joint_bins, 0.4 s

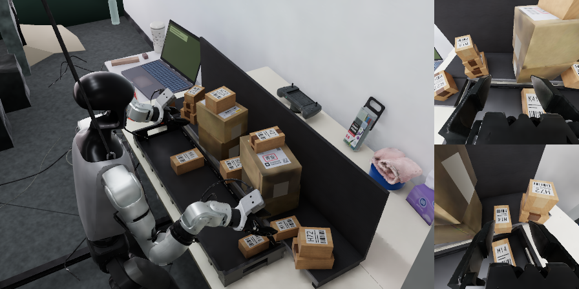R joints -21 -28 -29 -30 39 72 -18, 337 -297 125, 88 -25 -40, -27 -96 0, 55. L joints -20 48 19 -41 -101 65 64, 304 210 165, 90 4 -44, 4 -100 -1, 67. Camera -117 -874 994, 35 69 -64, 89 -46 -1

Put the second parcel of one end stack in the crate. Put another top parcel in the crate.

81 121 117 160 123 152 103 175 105 143 131 172 140 130 118 213
